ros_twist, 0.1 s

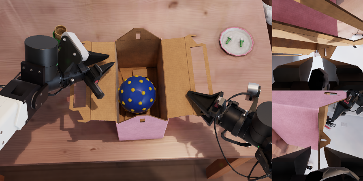R 272 -117 174, 62 77 -18, 1 22 98, 29. L 361 81 205, 47 -74 -48, 84 54 -1, 21. Camera -2 29 885, 39 -2 -92, -4 -100 0

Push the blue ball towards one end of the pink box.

right_twist: {linear: {x: -0.008, y: -0.012, z: -0.001}, angular: {x: 0.00, y: 0.04, z: 0.03}}
right_gripper: {position: 0.030}
left_twist: {linear: {x: 0.000, y: 0.000, z: 0.000}, angular: {x: 0.00, y: 0.00, z: 0.00}}
left_gripper: {position: 0.020}
